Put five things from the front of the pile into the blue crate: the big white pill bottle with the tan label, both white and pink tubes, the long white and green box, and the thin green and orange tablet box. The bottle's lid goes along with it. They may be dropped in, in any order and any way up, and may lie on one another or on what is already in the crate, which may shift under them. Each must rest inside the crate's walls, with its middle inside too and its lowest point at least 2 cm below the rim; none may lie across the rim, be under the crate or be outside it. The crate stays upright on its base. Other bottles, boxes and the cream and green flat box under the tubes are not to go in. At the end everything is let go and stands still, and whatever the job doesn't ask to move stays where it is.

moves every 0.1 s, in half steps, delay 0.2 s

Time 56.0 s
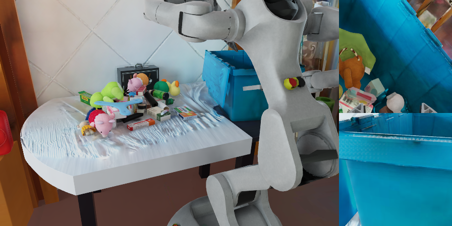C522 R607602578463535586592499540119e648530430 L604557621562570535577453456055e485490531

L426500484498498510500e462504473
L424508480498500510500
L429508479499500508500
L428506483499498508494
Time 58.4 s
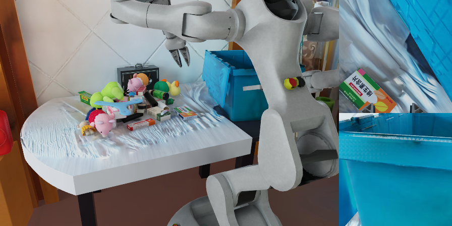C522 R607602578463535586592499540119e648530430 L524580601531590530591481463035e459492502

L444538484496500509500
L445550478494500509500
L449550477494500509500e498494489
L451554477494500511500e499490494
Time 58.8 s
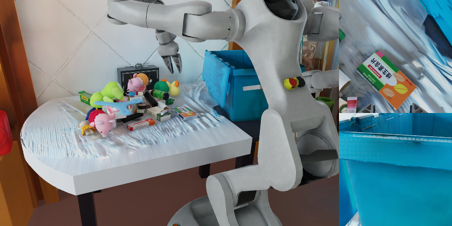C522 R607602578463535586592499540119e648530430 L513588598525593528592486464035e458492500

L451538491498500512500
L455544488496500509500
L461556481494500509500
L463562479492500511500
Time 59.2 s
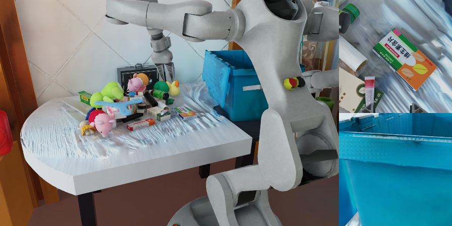C522 R607602578463535586592499540119e648530430 L503599594518595524593492464035e458492499

L467558482494500509500e506498511
L477536492497500508500e507486507
L487514506501500506500
L487520502499500506500
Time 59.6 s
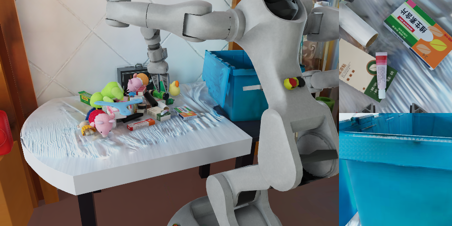C522 R607602578463535586592499540119e648530430 L496612589512597519594495465035e458495501

L487530494
L489526496497500504500
L491522496e510488514
L492518499497500504500e512482514
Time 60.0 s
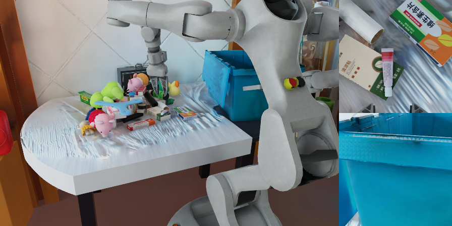C522 R607602578463535586592499540119e648530430 L494616589509598519594498465035e459494502

L494498511
L497502506
L494508499500500502500
L494510499e507490507
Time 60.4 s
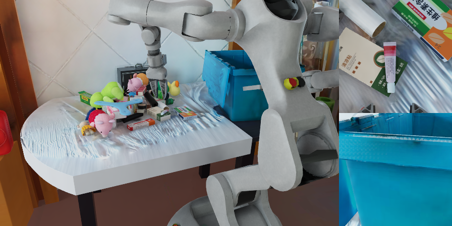C522 R607602578463535586592499540119e648530430 L492619589507598517594499465035e460493504

L492510499e508488510
L499496506502500502500
L501494504
hold
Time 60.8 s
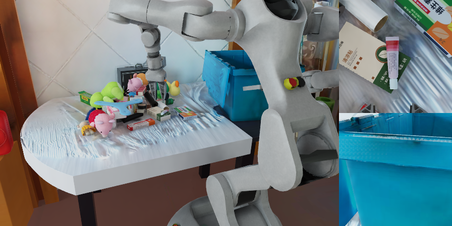C522 R607602578463535586592499540119e648530430 L491622588506598517594500465035e461492505

hold
hold
L509522518
L516546537498498500500
L517552540
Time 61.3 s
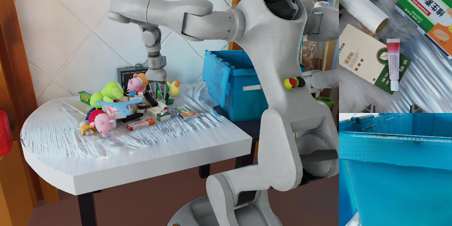C522 R607602578463535586592499540119e648530430 L491622589505598517594501465035e461492507

L517558530500498500500
L514558523
L507556518
L500532510
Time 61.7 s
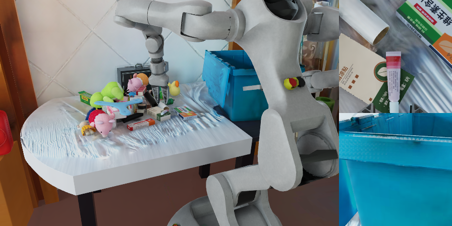C522 R607602578463535586592499540119e648530430 L495631596505598517594501467035e465496515

L501528504
L501528506
L501530506
L501526506
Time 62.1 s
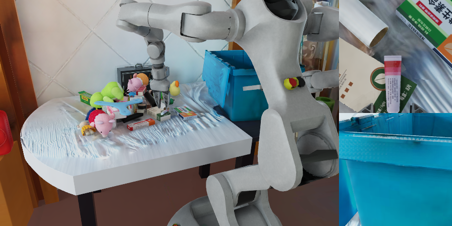C522 R607602578463535586592499540119e648530430 L495638598505598517594501467035e467500518

L499516504
L498514502
L497514504
L497514504
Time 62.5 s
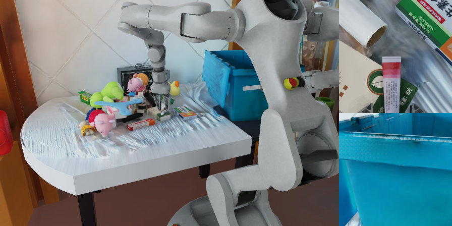C522 R607602578463535586592499540119e648530430 L496642599505598517594501467035e468503520

L497512504
L497514504
L498514502
L498510502
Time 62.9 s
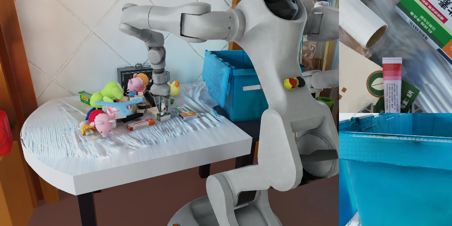C522 R607602578463535586592499540119e648530430 L496644599505598517594501467035e468504521

L498506502500500500495
L498504502500500500495
L498502502500500500490
L498502502500500500490
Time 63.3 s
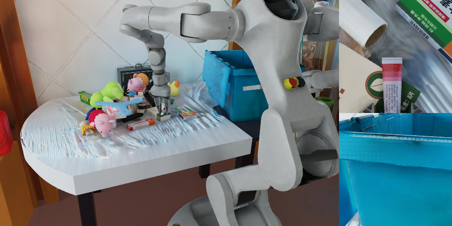C522 R607602578463535586592499540119e648530430 L496645599505598517594500467032e469505521

L498502502500500500490e496510497
L498502500500500500490
L493506493498500502491
L491504496498500502493
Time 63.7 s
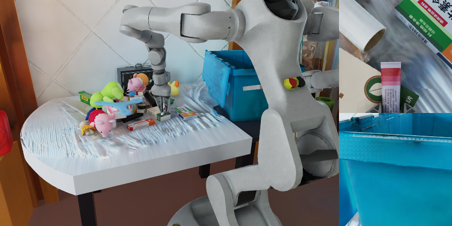C522 R607602578463535586592499540119e648530430 L497645600506598517594500467017e469505521

L492502499500500502494
L494502499500500500495
L494502497500500500495
L496502499500500500495
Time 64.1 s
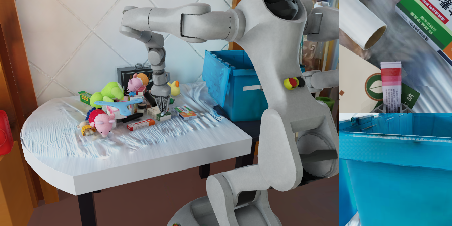C522 R607602578463535586592499540119e648530430 L497645600506598517595500467010e469506521

L496502499500500502505
L496502499
hold
hold
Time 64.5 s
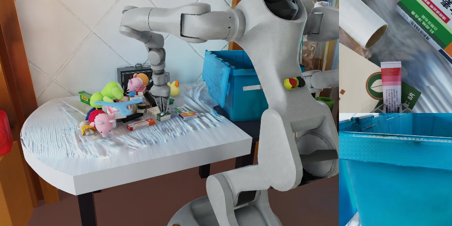C522 R607602578463535586592499540119e648530430 L496645600505598517595500467010e468506521

hold
L500478500
L502456502
L507426507503500496500
L508410510
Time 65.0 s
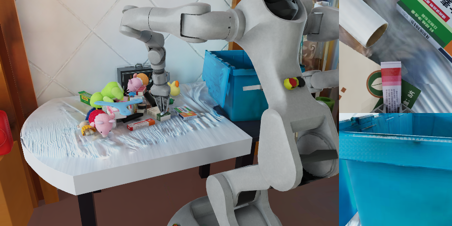C522 R607602578463535586592499540119e648530430 L496643599505599516594500467010e468504521

L518392513503500494500
L526384515503500492500
L536382517504500489500
L544384516504500489500
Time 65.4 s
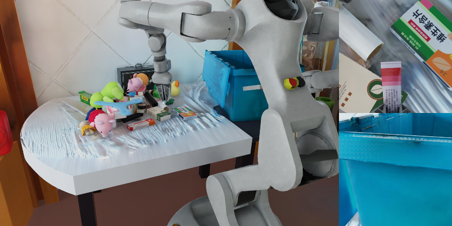C522 R607602578463535586592499540119e648530430 L499625601508598517594498467010e468496518

L552388516504502487500
L556392518506502487500
L565398520505500483500
L571400521505500483500
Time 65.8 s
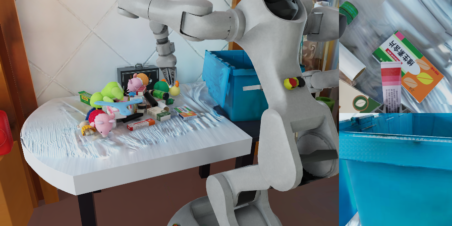C522 R607602578463535586592499540119e648530430 L510603604517597520594490466010e469487514

L578406520507502483500
L584412521508502481500
L587420524508500481500
L593422527508500481500e520472502
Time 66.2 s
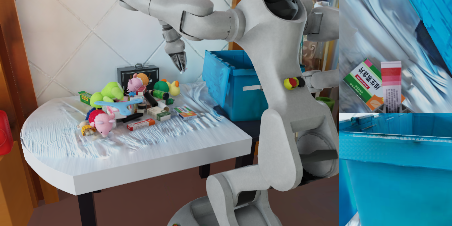C522 R607602578463535586592499540119e648530430 L525584607529593522592480465010e471480513

L583436525509502483500
L571450523509502485500
L568458517504502487500
L569464515504502487500
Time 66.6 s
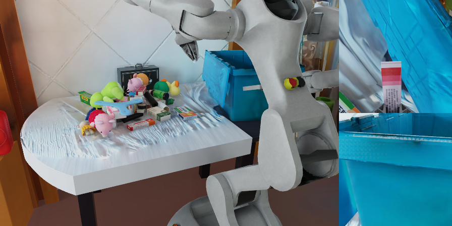C522 R607602578463535586592499540119e648530430 L542571611540588527588470464010e474477514

L568464518506500487500
L568470517506500487500
L570476515504502489500
L572478515504502489500
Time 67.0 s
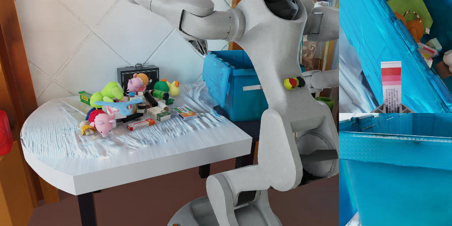C522 R607602578463535586592499540119e648530430 L556564614548583529585464462010e476476516

L572478517504502489500
L572482515504502489500
L574486516504500489500
L572488515506500489500e506524521
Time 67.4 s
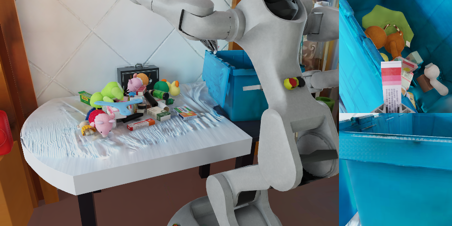C522 R607602578463535586592499540119e648530430 L570559617555578530581459459010e478477519

L577494514506502489500e508528524
L575504512502502488500
L573502513504502491500
L574502516504502491500
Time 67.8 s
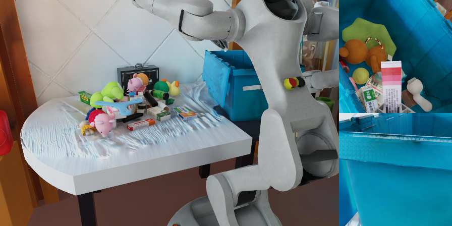C522 R607602578463535586592499540119e648530430 L584557620561573533578454457010e481480523

L574506516504502491500
L569506515503502492500
L545502510e513526521
L535504510505500497500e509526518
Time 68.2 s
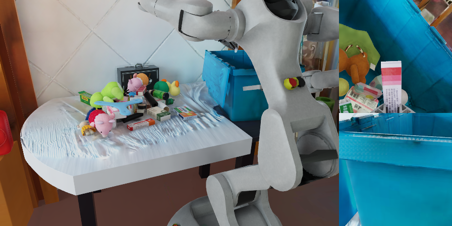C522 R607602578463535586592499540119e648530430 L598557622565568533574450455010e485484528

L529516507
L531512508502500498500
L527508509
L520506512502500498500
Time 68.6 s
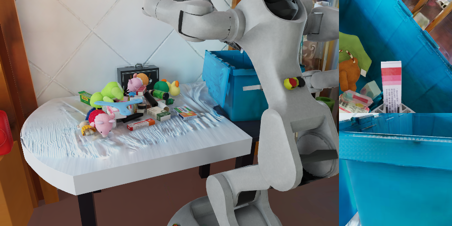C522 R607602578463535586592499540119e648530430 L606558623567566534573449454010e487487531

L515504509
L513502506
L511502508
L509502508502500498500e503514507
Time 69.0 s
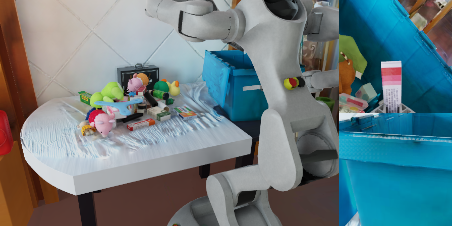C522 R607602578463535586592499540119e648530430 L610559624568565534572449453010e490488533

L509502508e501514506
L507504505
L505504507
L501500506
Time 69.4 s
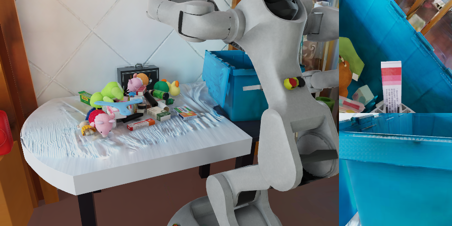C522 R607602578463535586592499540119e648530430 L612560624568565534572449453010e491490534

L499498506
L499498506
L499498506
L499498506
L499498506
L499498506
hold
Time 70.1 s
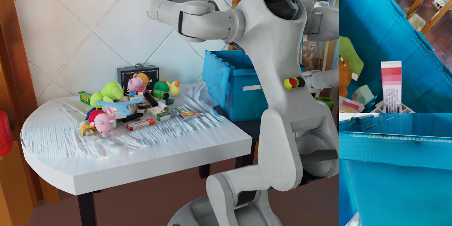C522 R607602578463535586592499540119e648530430 L613560625568565534572449453010e491490534

hold
hold
hold
L500500500500500498528
L500500500500500498528
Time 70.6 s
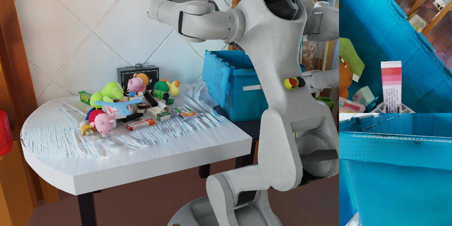C522 R607602578463535586592499540119e648530430 L613560625568565534572449453010e491490534

L500500498500500500518
hold
hold
L501498496
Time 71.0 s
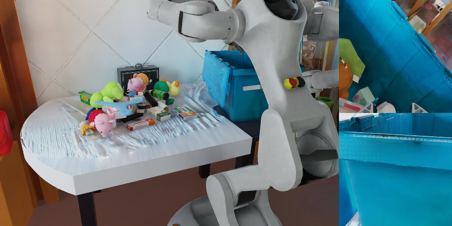C522 R607602578463535586592499540119e648530430 L613560626568564535572449453036e491491534

L501498496
L473490493498498502512
L443480490493492505512
L443480488493492505507
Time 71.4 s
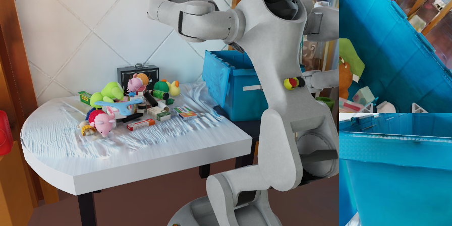C522 R607602578463535586592499540119e648530430 L612560625568565535572449453038e490490534

L441484487495492505513
L432488483493492507512
L430486485491490506507
L427492487491488506513e468496476
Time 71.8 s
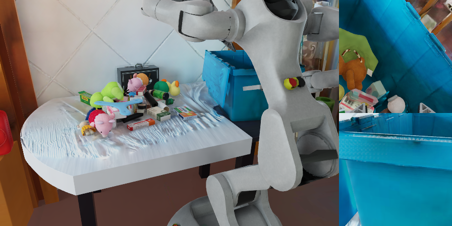C522 R607602578463535586592499540119e648530430 L601557624564568536577450459054e485487529

L425496486490488508512e468502476
L428504483491490506507
L430510485490490508513
L427512487490488508512
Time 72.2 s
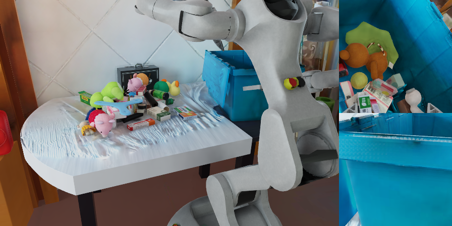C522 R607602578463535586592499540119e648530430 L586556622557574537582452469067e480485525

L431510487490488508507
L431518485490486508512
L431524485490486510512
L437524490490486508507e482506487
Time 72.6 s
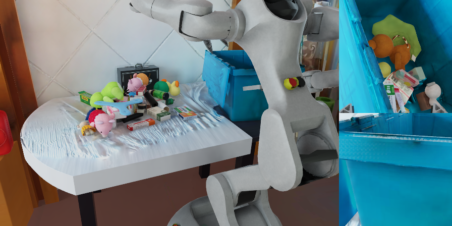C522 R607602578463535586592499540119e648530430 L572559620549579537587456479080e476483520

L441530491492486509513e486508489
L444546486490484510512
L445544488490484510507
L451540491490486508513
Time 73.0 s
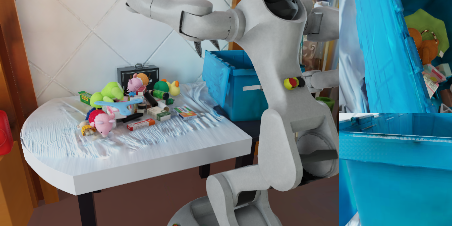C522 R607602578463535586592499540119e648530430 L559566619539585536592462491096e473483518

L453550491490486508512
L457552490490486508507
L464558487490484508500e508494503
L466562488490484510500e511492506
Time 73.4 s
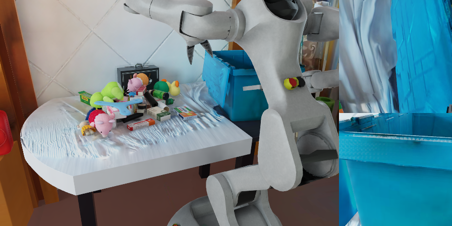C522 R607602578463535586592499540119e648530430 L548575618529589534595469503109e473484518

L471550491492486509500
L476556489492488509500
L478568486490486508500
L480568486490488508500e521500520
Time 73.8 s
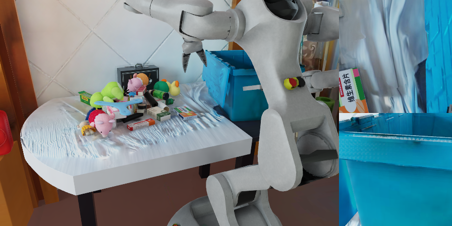C522 R607602578463535586592499540119e648530430 L540587617518593532596476515110e474484519

L484570485492488509500e526498523
L490562490494486509500
L492562488492488509500
L493570482490488508500
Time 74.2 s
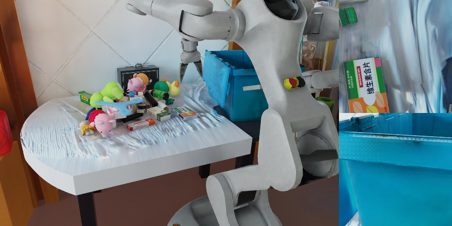C522 R607602578463535586592499540119e648530430 L534602615509596528595484525110e477486523

L493572482492486509500
L495570483492488509500e533516530
L501546486493494505500e531502522
L505530495495494503500
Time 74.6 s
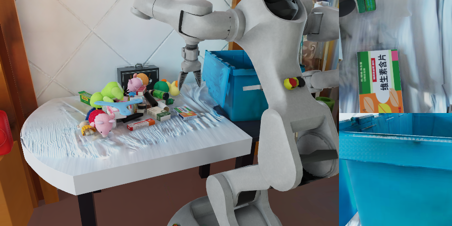C522 R607602578463535586592499540119e648530430 L531615613500597524594492534110e481489528

L503528496497494504500
L500534490497494504500
L500530490497494504500
L499526492497496504500
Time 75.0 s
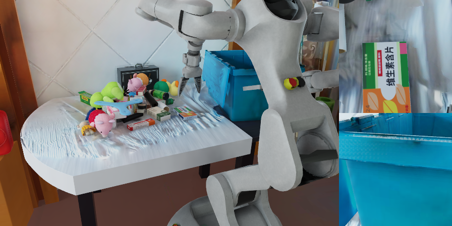C522 R607602578463535586592499540119e648530430 L531622612496598521592496538110e486491532

L501522492e519500509
L497518493498498502500e517496507
L502508498
L502508498498496500500
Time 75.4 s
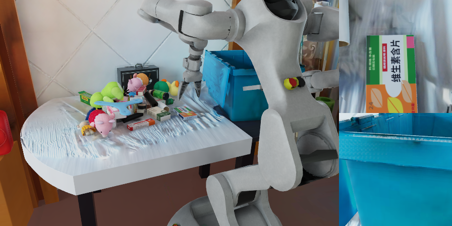C522 R607602578463535586592499540119e648530430 L531627610493598520592499540110e488493534

L501510496
L501514494498496502500
L499512494
L501508494
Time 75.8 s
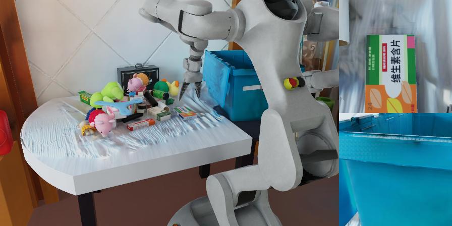C522 R607602578463535586592499540119e648530430 L531628611492598520591499541110e490493535

L499504496
L499502496
L499504494
L501504494
L501504494
L501504494
L499502494
L499502494
L499502496
L499502496
L499502496
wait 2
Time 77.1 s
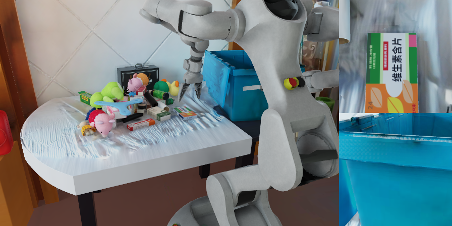C522 R607602578463535586592499540119e648530430 L531629610491598519591500542110e491494535

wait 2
L493524515
L484548532
L486554534
L491556527
L494556523
L497552518
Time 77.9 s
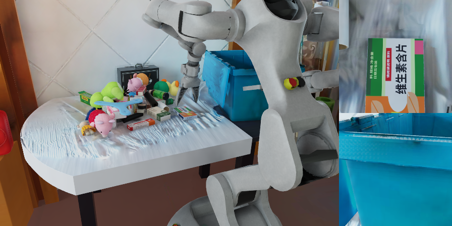C522 R607602578463535586592499540119e648530430 L528637615491598518590500543110e493499538

L499542514
L500534512e505536505
L500528510e501532504
L497526504
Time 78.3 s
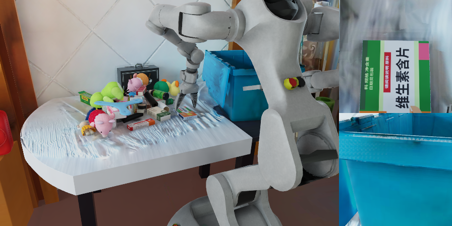C522 R607602578463535586592499540119e648530430 L527646618491598518590500543110e496506540

L497514504
L501510506
L501510508
L501512506
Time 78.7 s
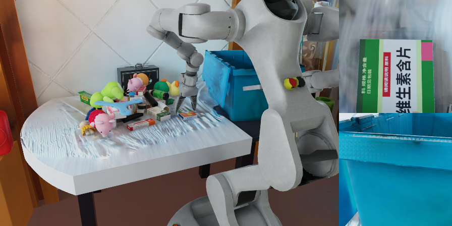C522 R607602578463535586592499540119e648530430 L526650618491598518590500543110e496510541

L501510506
L501510506
L499510508
L501508506
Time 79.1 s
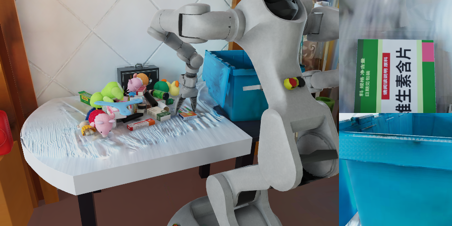C522 R607602578463535586592499540119e648530430 L526652619491598518590500543110e497512541

L501504504500502500492
L501502504500502500492
L501500504500502500484
L504500503502502500484
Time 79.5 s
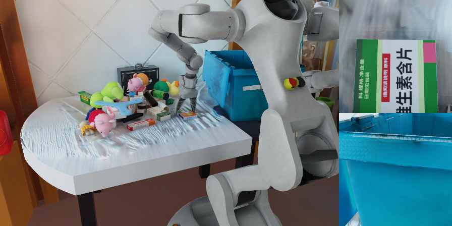C522 R607602578463535586592499540119e648530430 L526653619491598518590500543104e498513541

L504500503502502500484
L501498506502502500484
L499498508502502500484
L499498506502502500484
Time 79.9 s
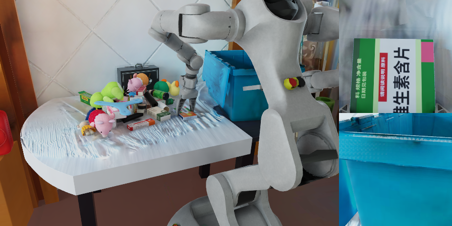C522 R607602578463535586592499540119e648530430 L526654619491598518590500543082e498513541

L499498506502502500492
L499498506502500500492
L499498506502500500492
L499498506
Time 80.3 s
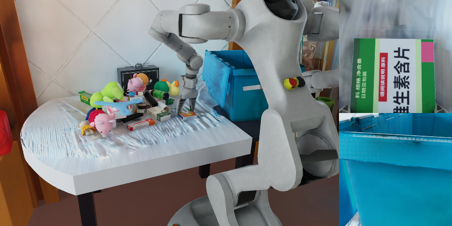C522 R607602578463535586592499540119e648530430 L526654619491598518591500543081e498513541

L499498506
L499498506
L499498506
L499498506
L499498504
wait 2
